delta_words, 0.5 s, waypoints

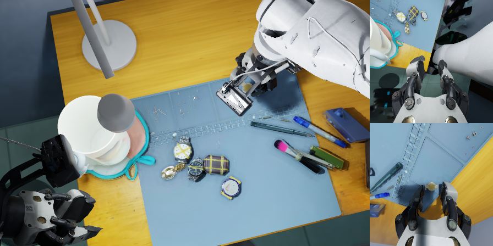R 142 806 284, -16 98 -15, -71 0 70, 43. L -152 608 -12, 71 70 -6, 44 -51 -74, 31. Camera 826, 0 97 24, 100 0 0

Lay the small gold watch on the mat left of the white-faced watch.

R right 1 down 9 tipaway 0 close 3 L close 1
